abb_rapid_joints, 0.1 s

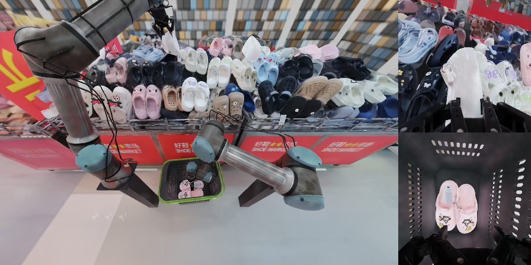R joints 155 -10 99 -180 -84 -33, 83 67 328, -9 5 -100, -99 -13 8, 88. L joints 54 -71 49 -101 -78 -219, 702 198 1292, 55 -15 -82, 5 -97 22, 35. Camera -263 0 1399, 68 0 -73, 0 -100 0
T_ROB_R: MoveAbsJ [154.8,-10.2,99.3,-179.6,-84.4,-32.5], vmax, fine, tool0;
T_ROB_R: g_MoveTo 87.6;
T_ROB_L: MoveAbsJ [54.1,-70.7,48.7,-101.1,-78.4,-219.1], vmax, fine, tool0;
T_ROB_L: g_MoveTo 34.7;

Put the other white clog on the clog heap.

T_ROB_R: MoveAbsJ [155.3,3.7,86.6,-180.9,-83.4,-32.0], vmax, fine, tool0;
T_ROB_L: g_MoveTo 0.0;
